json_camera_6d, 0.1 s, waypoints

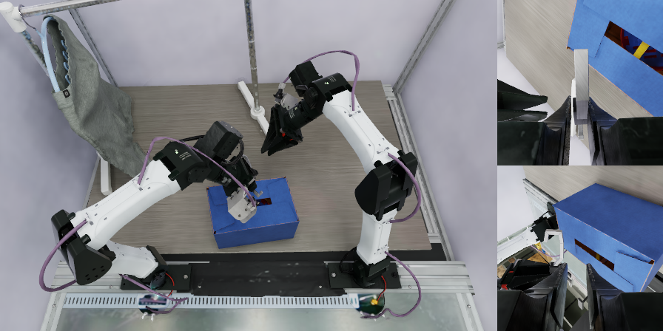R 54 -47 838, -69 44 58, 72 31 62, 20. L 11 28 800, 68 31 67, -66 66 36, 14. Camera 950, -2 -51 -86
{"right": {"position": [0.054, -0.047, 0.838], "rotation": [-0.093, -0.845, 0.527, 0.722, 0.307, 0.620], "gripper": 0.020}, "left": {"position": [0.011, 0.028, 0.800], "rotation": [0.327, 0.686, -0.650, -0.661, 0.658, 0.362], "gripper": 0.014}}

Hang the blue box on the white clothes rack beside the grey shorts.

{"right": {"position": [0.107, -0.088, 0.854], "rotation": [0.046, -0.810, 0.585, 0.707, 0.440, 0.554], "gripper": 0.020}, "left": {"position": [0.020, 0.034, 0.799], "rotation": [0.361, 0.600, -0.714, -0.588, 0.741, 0.325], "gripper": 0.000}}
